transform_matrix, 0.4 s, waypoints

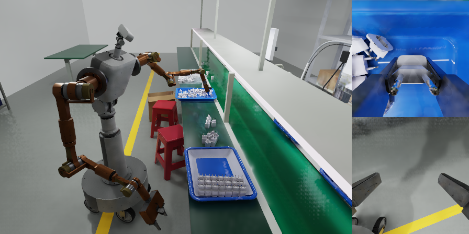R 605 -443 -189, 49 -2 -87, -1 -100 1, 84. L 598 980 39, 35 10 -93, 28 -96 0, 33. Base. Head 48 45. Camera 921 -1167 857, -28 85 -45, 95 31 0
right matrix: 0.869 -0.013 0.494 0.605 -0.006 -1.000 -0.016 -0.443 0.494 0.011 -0.869 -0.189; gripper: 0.084
left matrix: 0.894 0.276 0.352 0.598 0.256 -0.961 0.102 0.980 0.367 -0.001 -0.930 0.039; gripper: 0.033
base: 0.000 0.000 0.000
head: 0.836 0.786

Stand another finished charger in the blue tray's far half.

left matrix: 0.893 0.279 0.352 0.598 0.259 -0.960 0.105 0.980 0.367 -0.003 -0.930 0.039; gripper: 0.048
head: 0.834 0.784
